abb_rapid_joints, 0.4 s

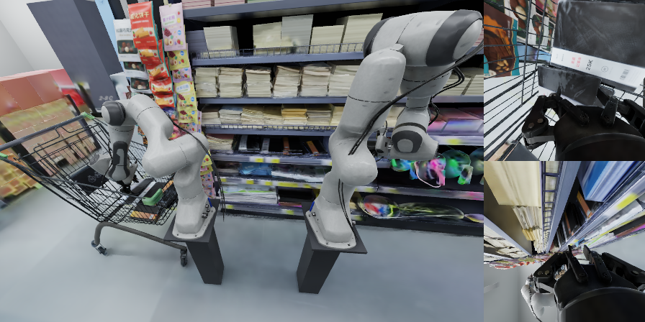R joints -97 0 36 -156 64 100 111, 322 -434 165, 62 70 -35, -23 -26 -94, 35. L joints 51 58 17 -98 -63 142 20, 271 863 -136, 31 -9 -94, -95 -8 -31, 86. Camera -526 -7 689, 80 11 -58, 10 -99 -6
T_ROB_R: MoveAbsJ [-97.2,0.1,35.7,-156.2,63.6,100.0,111.4], vmax, fine, tool0;
T_ROB_R: g_MoveTo 35.0;
T_ROB_L: MoveAbsJ [51.4,57.6,17.2,-98.1,-63.4,141.8,20.4], vmax, fine, tool0;
T_ROB_L: g_MoveTo 86.1;

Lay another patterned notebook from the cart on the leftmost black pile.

T_ROB_R: g_MoveTo 35.1;
T_ROB_L: MoveAbsJ [51.8,58.2,16.0,-98.9,-65.8,144.2,22.8], vmax, fine, tool0;
